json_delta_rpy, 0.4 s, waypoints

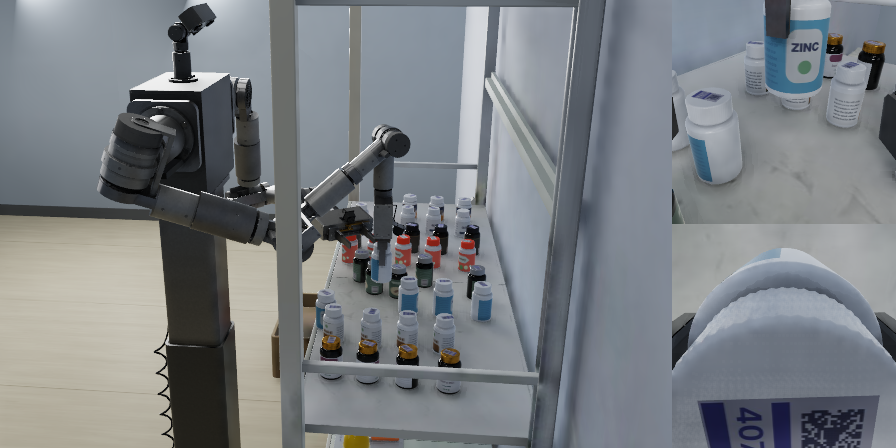R 498 -93 170, 0 0 -100, 6 -100 0, 50. L 438 30 157, 52 -84 -13, -85 -53 1, 68. Camera 558 -1776 867, -10 93 -34, 99 10 0

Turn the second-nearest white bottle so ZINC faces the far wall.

{"right": {"position": {"x": -0.5, "y": 8.5, "z": 13.0}, "rotation": {"roll": 0.3, "pitch": -0.4, "yaw": 0.2}, "grip": 0.44}, "left": {"position": {"x": 4.9, "y": -7.9, "z": -2.4}, "rotation": {"roll": 0.0, "pitch": -0.1, "yaw": 0.0}}}
